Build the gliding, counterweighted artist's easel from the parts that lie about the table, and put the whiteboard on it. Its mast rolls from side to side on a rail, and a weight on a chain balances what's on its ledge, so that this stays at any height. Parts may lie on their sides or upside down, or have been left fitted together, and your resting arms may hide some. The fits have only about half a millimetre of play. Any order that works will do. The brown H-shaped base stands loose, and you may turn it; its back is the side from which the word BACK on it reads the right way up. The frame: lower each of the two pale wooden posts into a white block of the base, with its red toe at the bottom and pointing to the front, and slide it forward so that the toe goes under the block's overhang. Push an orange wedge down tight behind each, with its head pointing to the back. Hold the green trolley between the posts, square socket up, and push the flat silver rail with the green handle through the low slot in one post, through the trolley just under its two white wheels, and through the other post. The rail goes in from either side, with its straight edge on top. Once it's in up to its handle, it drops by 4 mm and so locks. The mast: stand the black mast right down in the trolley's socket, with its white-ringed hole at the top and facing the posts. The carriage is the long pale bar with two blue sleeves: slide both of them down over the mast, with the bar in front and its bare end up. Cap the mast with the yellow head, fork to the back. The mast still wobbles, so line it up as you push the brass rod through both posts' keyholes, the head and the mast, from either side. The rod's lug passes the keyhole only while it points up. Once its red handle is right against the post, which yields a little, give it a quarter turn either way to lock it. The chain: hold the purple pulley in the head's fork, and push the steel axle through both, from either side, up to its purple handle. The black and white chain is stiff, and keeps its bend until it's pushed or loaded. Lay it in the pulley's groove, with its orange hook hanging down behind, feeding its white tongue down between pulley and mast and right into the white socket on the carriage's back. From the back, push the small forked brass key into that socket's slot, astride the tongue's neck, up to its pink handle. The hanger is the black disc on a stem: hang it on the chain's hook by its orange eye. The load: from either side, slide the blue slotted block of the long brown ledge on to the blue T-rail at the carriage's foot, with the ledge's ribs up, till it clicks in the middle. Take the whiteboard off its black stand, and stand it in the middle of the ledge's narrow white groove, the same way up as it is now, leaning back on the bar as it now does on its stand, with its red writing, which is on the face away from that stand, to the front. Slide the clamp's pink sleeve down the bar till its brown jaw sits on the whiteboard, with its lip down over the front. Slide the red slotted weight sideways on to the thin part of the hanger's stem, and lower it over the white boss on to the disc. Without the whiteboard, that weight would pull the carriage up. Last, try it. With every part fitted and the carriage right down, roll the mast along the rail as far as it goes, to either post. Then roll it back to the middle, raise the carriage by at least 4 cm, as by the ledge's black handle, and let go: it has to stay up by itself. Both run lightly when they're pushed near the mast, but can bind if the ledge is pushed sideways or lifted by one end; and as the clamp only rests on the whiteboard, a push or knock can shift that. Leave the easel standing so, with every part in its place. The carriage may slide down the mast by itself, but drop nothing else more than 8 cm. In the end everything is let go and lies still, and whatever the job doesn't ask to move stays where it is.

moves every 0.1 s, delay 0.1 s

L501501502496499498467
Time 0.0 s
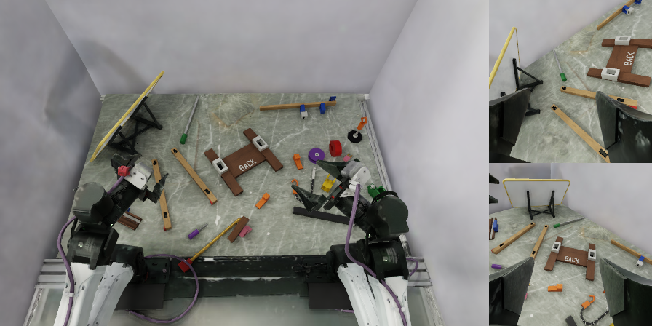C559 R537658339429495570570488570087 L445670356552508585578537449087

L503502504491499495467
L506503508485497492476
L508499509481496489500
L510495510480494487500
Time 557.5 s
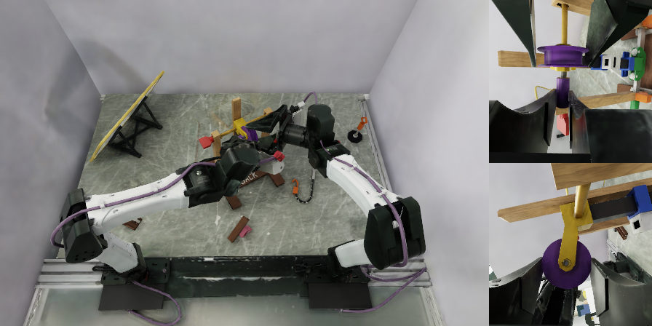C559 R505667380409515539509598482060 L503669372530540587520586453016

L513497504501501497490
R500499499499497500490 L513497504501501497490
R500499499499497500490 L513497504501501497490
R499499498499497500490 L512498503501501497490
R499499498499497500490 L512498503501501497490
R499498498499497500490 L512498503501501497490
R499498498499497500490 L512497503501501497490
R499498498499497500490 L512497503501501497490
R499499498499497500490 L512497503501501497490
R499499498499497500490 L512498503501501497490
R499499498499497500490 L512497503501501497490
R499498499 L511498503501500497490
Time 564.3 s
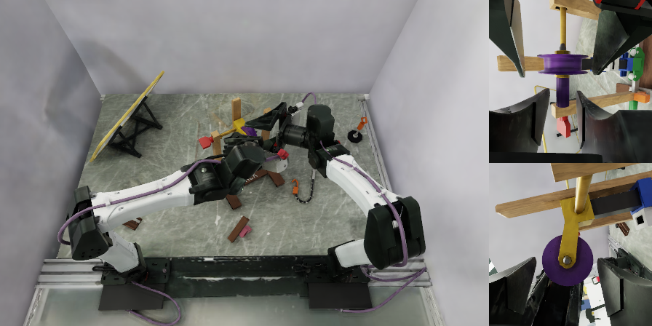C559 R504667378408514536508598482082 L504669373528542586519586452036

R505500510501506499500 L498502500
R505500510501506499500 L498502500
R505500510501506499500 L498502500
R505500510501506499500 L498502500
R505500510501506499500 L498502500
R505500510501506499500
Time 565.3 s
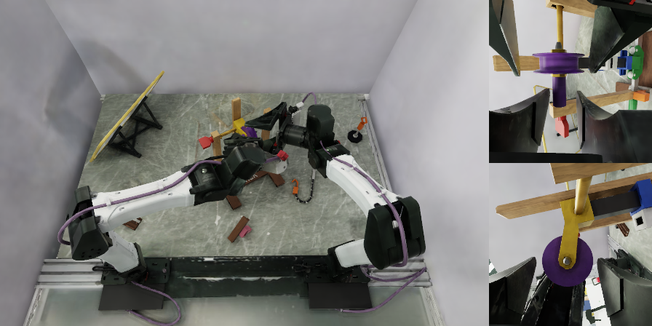C559 R505667379408515537508598482082 L504671372528542586518586452036

R503499506501503499500 L500497500
R503499505501503499500 L500498500
R503499505501503499500 L500498500
R503499505501503499500 L500498500
R503499504 L499498500
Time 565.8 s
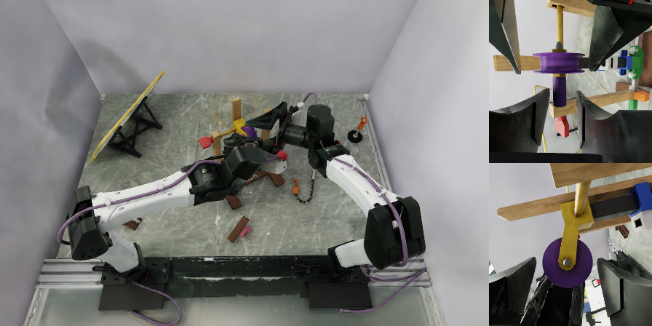C559 R505667379409515538508598482082 L504671372528542586518586452036

R502499504 L499498500
R502499504 L500498500
R503499504 L500497500
R502499504 L500497500
R502499504 L500497500
R502499504 L500497500
R502499503 L500498500
R514497498 L496493489
R525495491 L492488477
R537499489500503497500 L480485470499497499500
R543505486499503494500 L469486468496494499500
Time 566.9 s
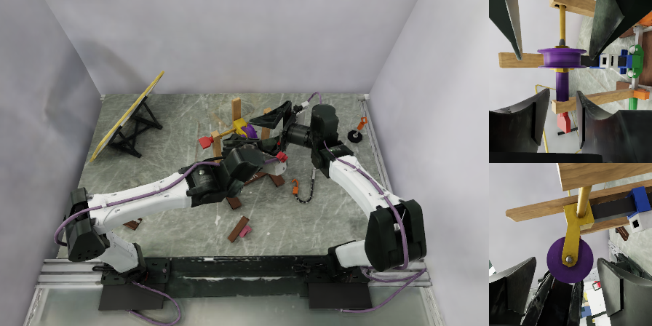C559 R511665380411514543507598483082 L503667368530541586519586452036

R533511488498502493500 L467492478496493500500
R523524495495502490500 L461500493494489499500
R515533501493502487500 L458505504492488498500
R514538508492504485500 L453508511490486497500
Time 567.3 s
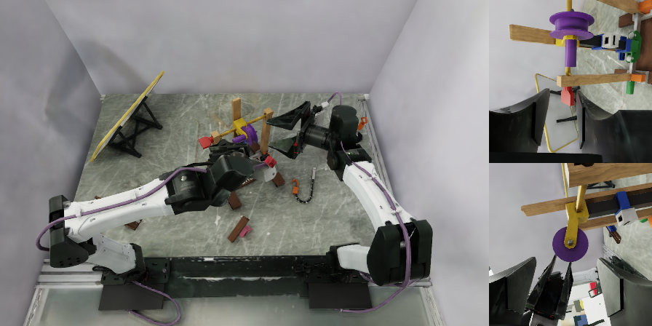C559 R520666378414520546513598483082 L494664363526544586524583450036

R512530509494504487500 L463508510492489498500
R514527513495505486500 L465511506491490497500
R515526513496505485500 L466514504490490496500
R518528516496506483500 L460517505488489495500
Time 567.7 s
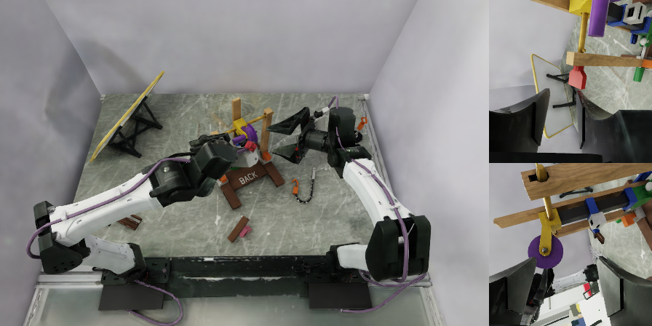C559 R522675381418532548524594477082 L481664367518548586534579449036

R520533514495506481500 L453518505487486495500
R521536512494505479500 L453520501487486494500
R521534510494504480500 L459520498487488494500
R522534507493503479500 L459522495486488494500
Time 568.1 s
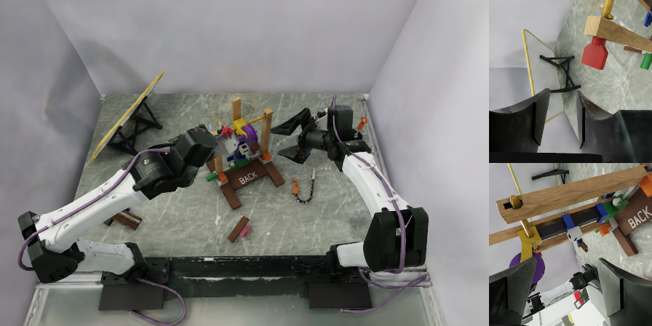C559 R527684385427547550537588471082 L465666370508554584547572449036

R524535505493502478500 L459522493486487493500
R522531502493501480500 L464522492487488494500
R524531500492499479500 L463524489487487493500
R526532497491498478500 L463525487486486492500
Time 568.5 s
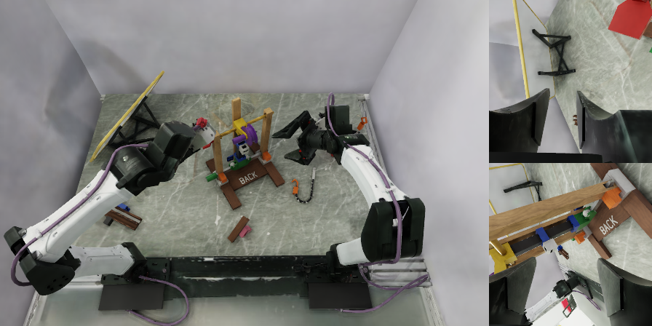C559 R531693386437562548552579466082 L452668370502560580560564451036

R524528497492498480500 L468523487487488493500
R525529493491497480500 L468524485486487493500
R527530490490496479500 L468527483486486492500
R524524491491496482500 L474526484487488493500
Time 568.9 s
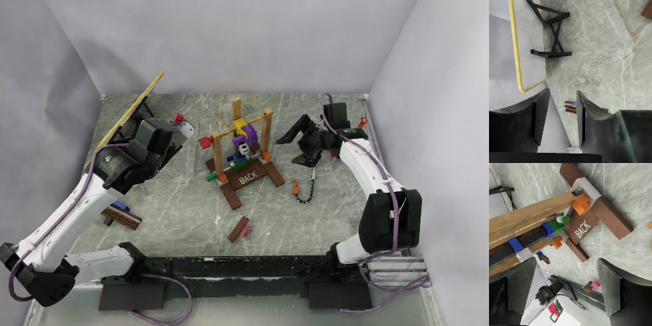C559 R537701385448574542565566463082 L440672368495566575571555456036

R526525488489495480500 L471528482486486492500
R528525485488494479500 L473528480485486491500
R525520487489494482500 L479526483487489492500
R527521483488493482500 L477528480486487492500
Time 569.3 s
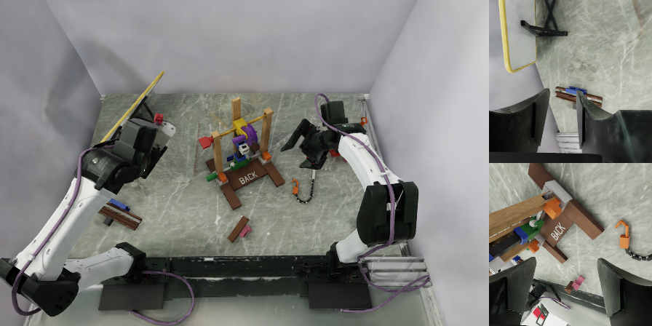C559 R542707384460585535577552462082 L429678364489573567582545464036

R529521480486491481500 L478531477485486490500
R525517483488493484500 L483526480487489492500
R528517480487491483500 L481529478486487491500
R530517477485490481500 L483531476486486489500
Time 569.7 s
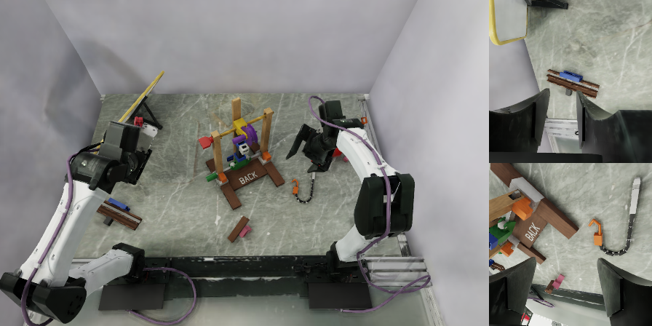C559 R548713380471592525586537464082 L421684359487579560589536472036

R534517474483487480500 L480538473484483487500
R536517472481486479500 L479540470483481485500
R535519471481486481500 L486539471484483484500
R532518473482487483500 L492535474485486484500
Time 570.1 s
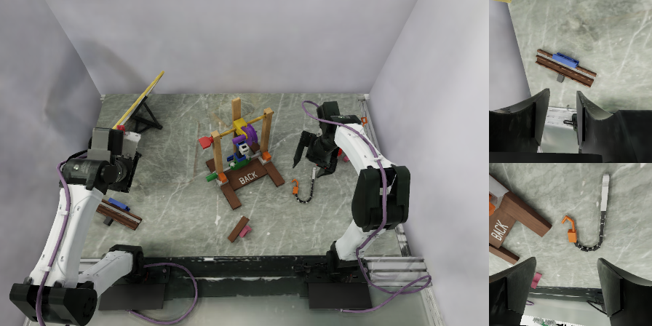C559 R555718376484598511594518471082 L411694352485587547596523488036

R527515477485489486500 L497529478488489486500
R520515482488492490500 L500525481489491487500
R514514486492495493500 L502522483491493489500
R510514488493497495500 L503519485492494490500
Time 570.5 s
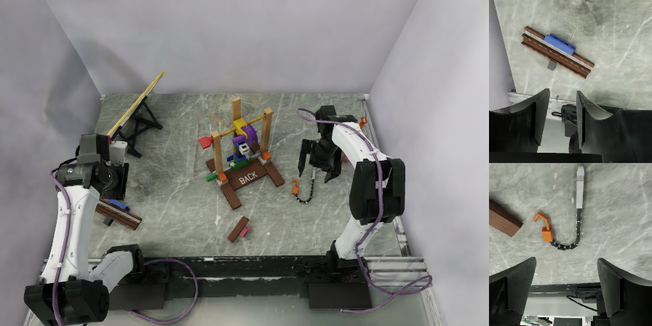C559 R560723373493600503597507478082 L407701348489591539599513498036

R509516488493498496500 L504517487492495491500
R507515489493499497500 L504514489493496492500
R507513490494499497500 L504513490493496492500
R506509490494499497500 L504514489493496492500
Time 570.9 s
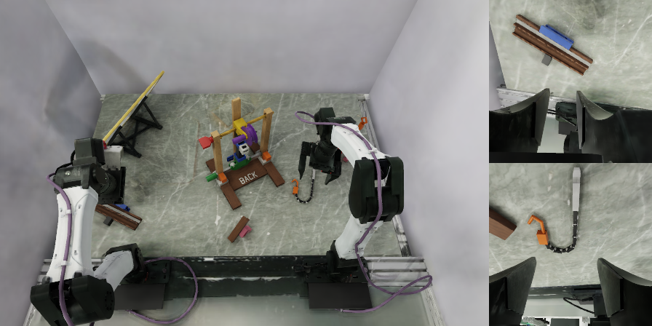C559 R560725372494600502597506478082 L407704345491593536600508503036

R506507489494499497500 L504514489493496492500
R506506489494499497500 L504514490493497493500
R506506489494499498500 L505510492494498494500
R506506489494499498500 L505508494495499495500
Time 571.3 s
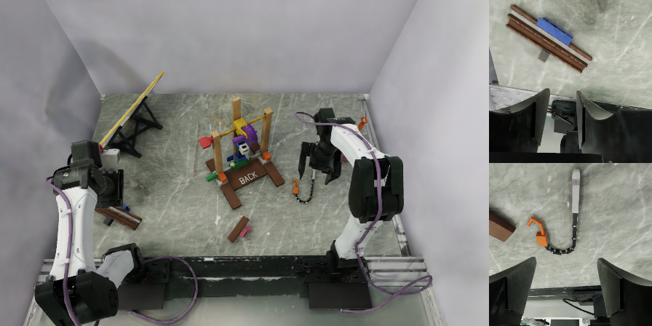C559 R561726372495600502597506478082 L406707344493594534600505507036

R506506489494499498500 L505506495496500495500
R506506488494499498500 L505506495496500496500
R506506488494499498500 L505506495495500496500
R505506489494500498500 L505506495496500496500
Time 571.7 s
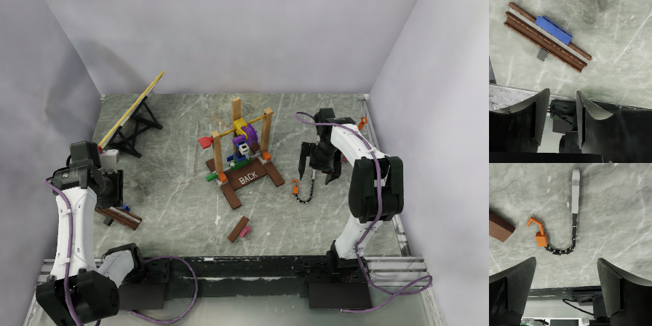C559 R561726372495600502598506479082 L406707344494594534600504507036

R505505490494500498500 L505506495496500496500
R505504490494500498500 L505506495496501496500
R504504491495500498500 L505505496496501496500
R504503491495500498500 L505505496496500497500
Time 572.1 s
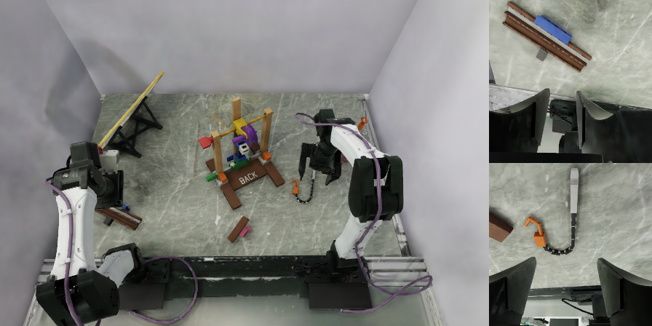C559 R561727372495600501598505479082 L406707343494594534600504507036

R504503491495500498500 L505505496496501497500
R504503491495500498500 L505505496496501497500
R504503491495500498500 L504505496496500497500
R504503491495500498500 L504505496496500497500
R504502491495500498500 L504505496496500497500
R503501492496500499500 L504505496496500497500
R502500494 L504505496496500497500
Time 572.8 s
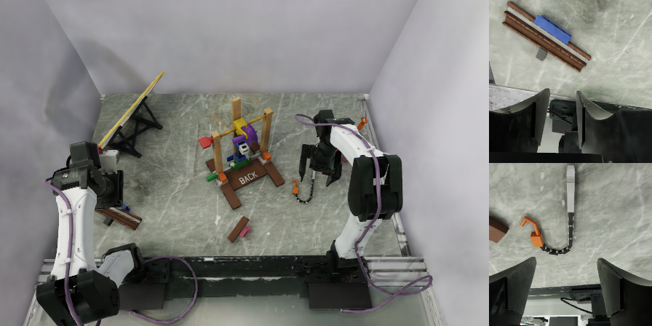C559 R562727371496600498598503479082 L406707343494594534600504507036

R501500496 L504505496496500497500
R501500497 L504505496496500497500
R501500497 L504504496496500497500
R501500497 L503503496496500498500
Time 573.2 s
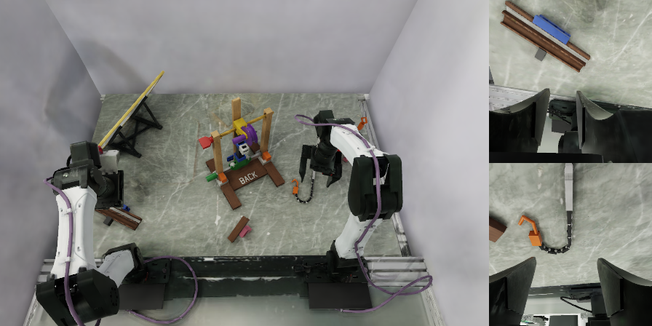C559 R562727371496600498598503478082 L406708343496594533600502507036

R501500497 L502502496
R501500497 L502500497
R501500497 L501500498
R500500498 L501500498
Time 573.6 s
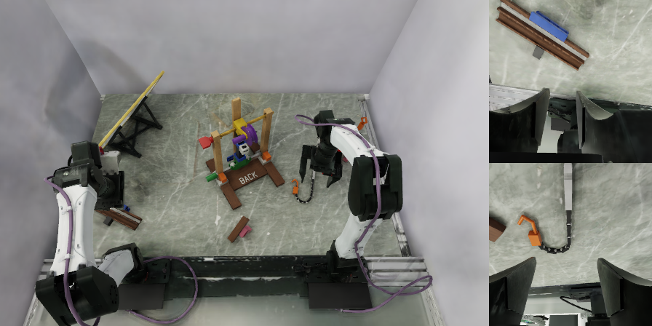C559 R562727370497600498598503478082 L407708343496595531600502507036

hold
hold
hold
R500505500500500500460
R501511501500500500460
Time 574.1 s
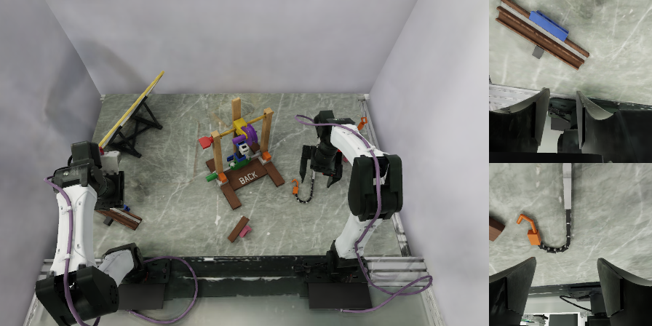C559 R562727370497600497598503479071 L407708343496595531600502507036

R501516501500500500460
R501519504502500500486
R501519508503501500491
R500518510505501500500
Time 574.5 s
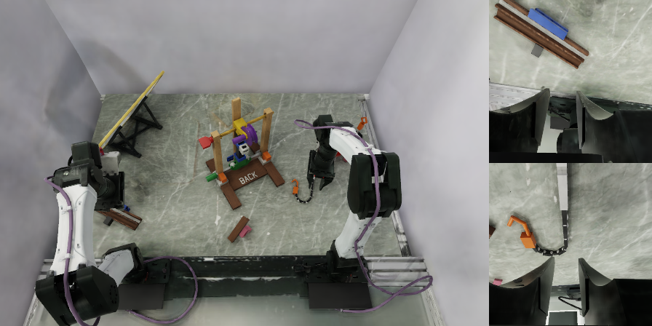C559 R563732368497600494598502478031 L407709342497595530600501507036

R500513511505501500500
R500511510505501500500
R500509511504501500500
R500509510504501500500
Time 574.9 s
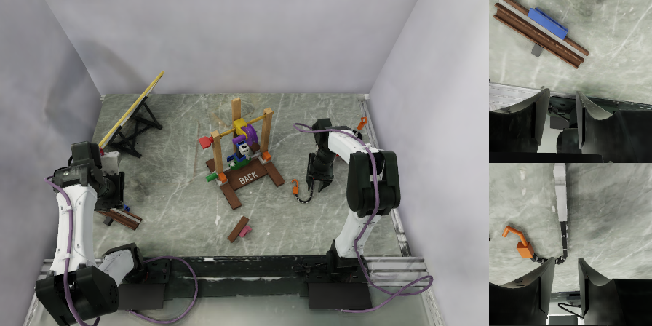C559 R563736369497600495598502478031 L407709342497595530600501508036

R500509508503501500500
R500509507503501500500
R500508507503501500500
R500509507503501500500
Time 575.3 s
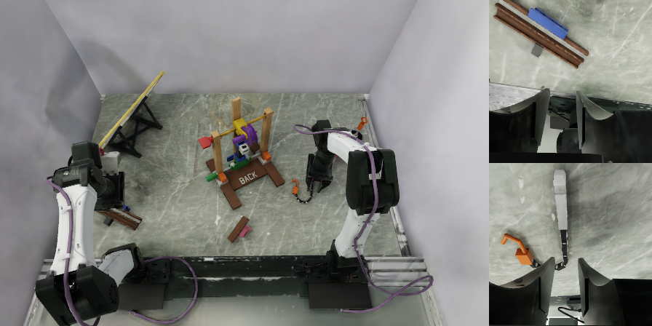C559 R563739369497600495598502478031 L407709342497595530600501508036

R500509507503501500500
R499506507503500500500
R499504507503500500500
R499502507503501500500
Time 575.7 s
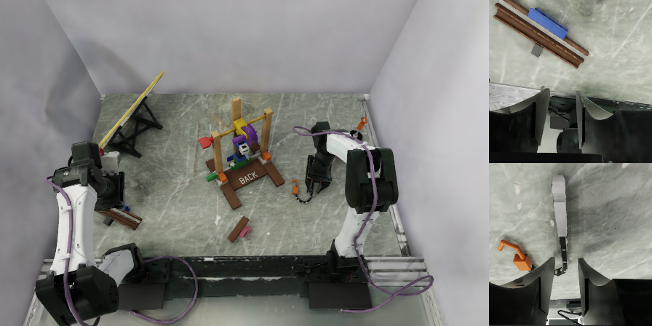C559 R563740369497600495598502478031 L407709342497595530600501508036

R499501506503501500500
R499501506503500500500
R499501505
R499501505
R499501505
R499501506
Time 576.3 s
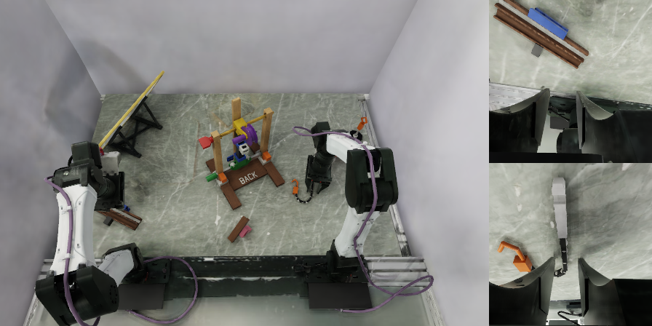C559 R563741369497600495598502478031 L407709342497595530600501508036

R499500506503501500500
R499500505
R499500504
R499500504
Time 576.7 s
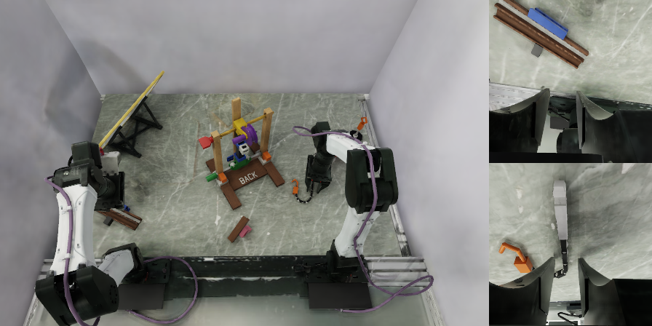C559 R563741370497600496598502478031 L407709342497595530600501507036

R499500504
R499500503
R499500503
R499500502
R499499502
R499500502
R499499503
R499499502
R499499502
R500499502
R499499502
R499499502
R499499502
R500499502
R500499503
R499499502
R499499502
R499499502
R499499502
R499499502
R499499502
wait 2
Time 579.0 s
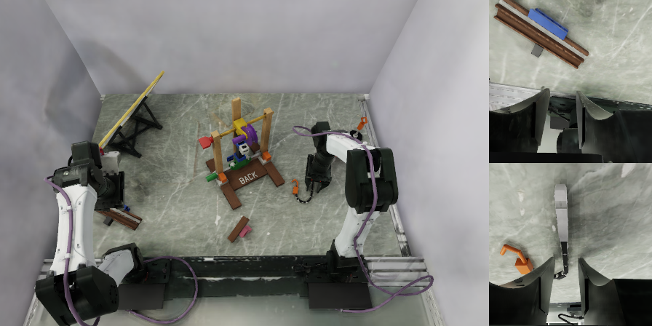C559 R563741370497600497597502478031 L407708342497595530600501507036

hold
hold
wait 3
R500500501501499500491
R500500502501499501491
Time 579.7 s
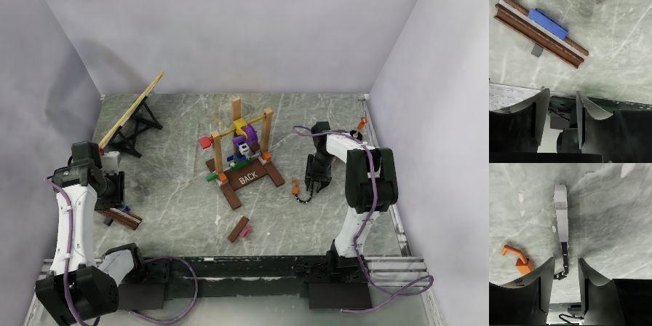C559 R563741370497600497597502477028 L407708342497595530600501507036

R500500502501499501490
hold
hold
hold
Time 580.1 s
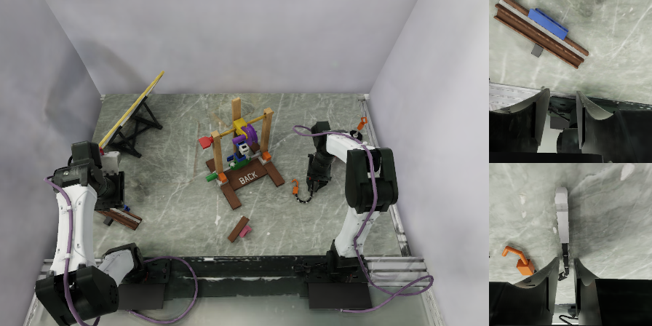C559 R563741371497600498597503477019 L407708342497595530600501507036

hold
hold
R499499500500499500481
R499499500500500500481
R500499500500500500490
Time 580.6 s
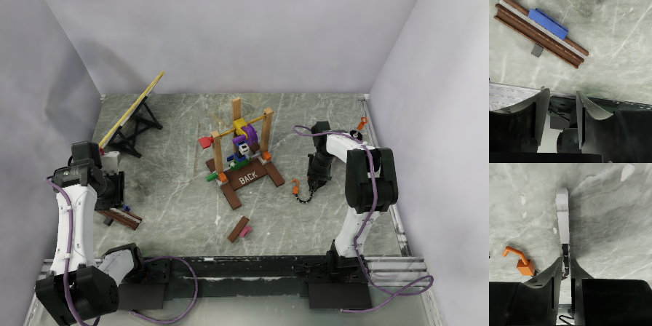C559 R563741371497600498597503478008 L407708342497595530600501507036

R499499500500500500493
R499499500500500500493
R499499500500500500493
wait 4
R500488500
R500476500
R499458498500497500493
R498441498501494500493
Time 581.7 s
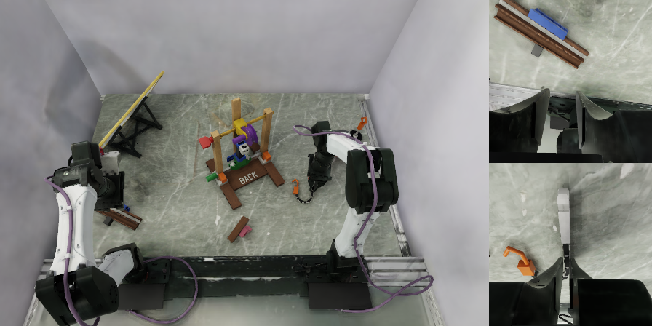C559 R563738370497600497597502478008 L407708342497595530600501507036

R497448494501487500493
R496462487499480500493
R495480480496475499493
R494488479495473499493
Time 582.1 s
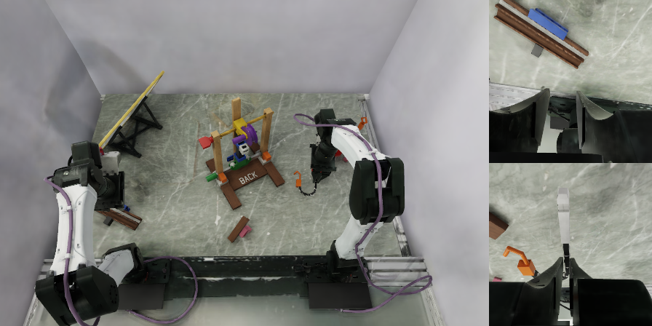C559 R562725369497600500600503491008 L407708342497595530600501507036

R495489482497472499493
R495488483499472500493
R496489482499472500493
R496491481498471499493
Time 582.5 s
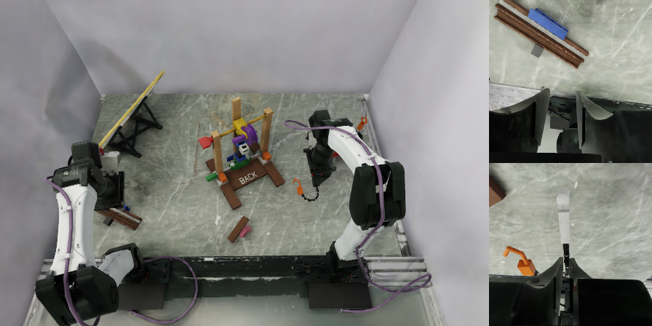C559 R560722365498600500599502516008 L407708342497595530600501507036

R495492481497471499493
R495493481497471499493
R496493481497472499493
R496493480498472499493
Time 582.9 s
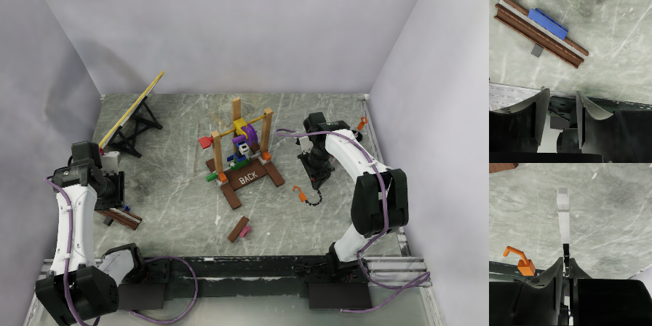C559 R558719360499600499591501541008 L407708342497595530600501507036

R495493480498472499493
R493493480498471499493
R490494480497471499493
R487495480497472499493
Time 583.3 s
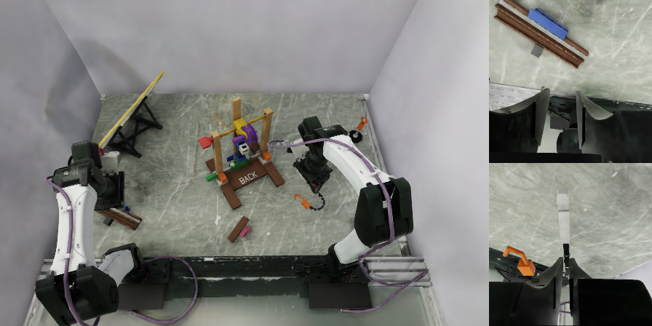C559 R556717355500600500577500564008 L407708342497595530600501507036

R484497479497472499493
R483497478497472499493
R482497478497473499493
R482497479497473499493
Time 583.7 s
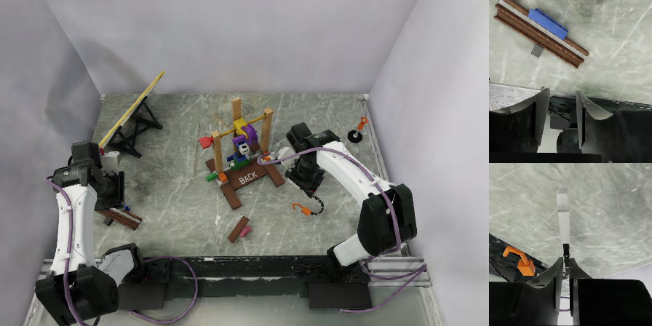C559 R550715350501600500557500582008 L407708342497595530600501507036

R482497479497474499493
R483498479497474499493
R483498478497474499493
R483498478497474499493
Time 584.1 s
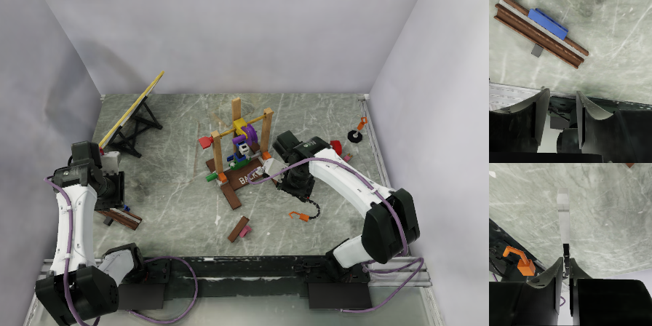C559 R544714344501600500533499594008 L407708342497595530600501507036

R483497478497474499493
R483497479497474499493
R475498480497475498493
R467498482497476498493
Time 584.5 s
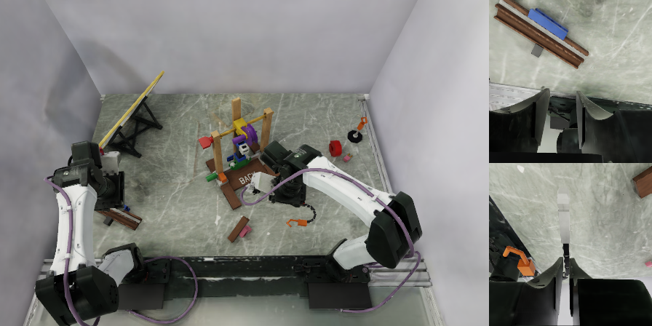C559 R538713338502600501508499600008 L407708342497595530600501507036

R470499486497482499493
R465498493497486499493
R462498497498489499493
R455497498498489500493
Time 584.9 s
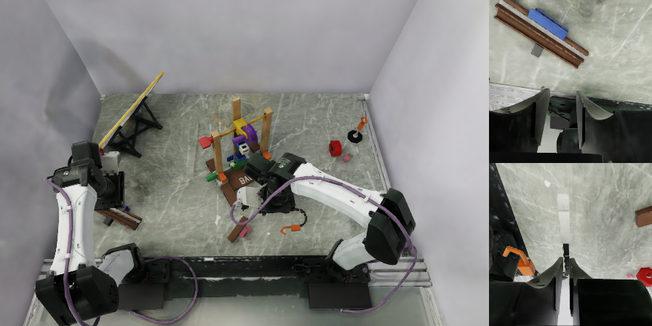C559 R529713334503600500490500599008 L407708342497595530600501507036

R452498495498489500493
R452498495498490500493
R453499495498491500493
R453500496498492499493
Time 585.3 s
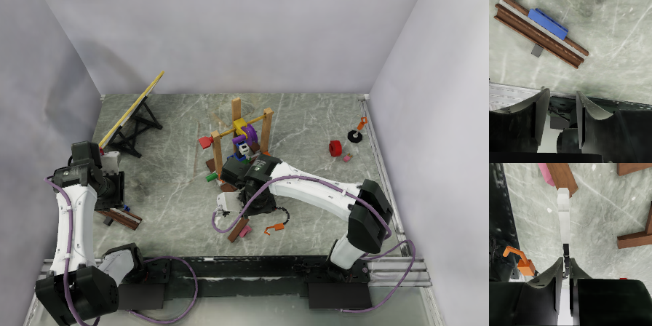C559 R514712333502600501476500597008 L407708342497595530600501507036

R454502497498494499493
R455503498498495499493
R456504500498496499493
R456505501498496498493
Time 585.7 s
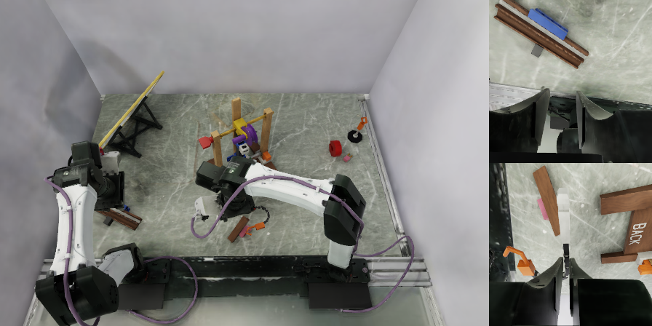C559 R499713334501600501468499595008 L407708342497595530600501507036

R457506502498497498493
R457507502498497498493
R458508501498497497493
R459507501498497497493
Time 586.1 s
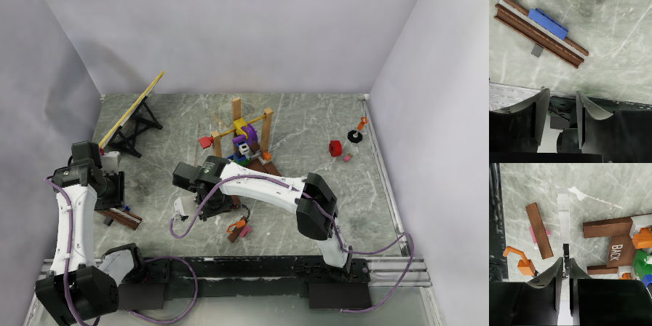C559 R485714336501600502464499593008 L407708342497595530600501507036

R463517502498498497493
R470526503497498496493
R478531503497498495493
R486534502498499496493
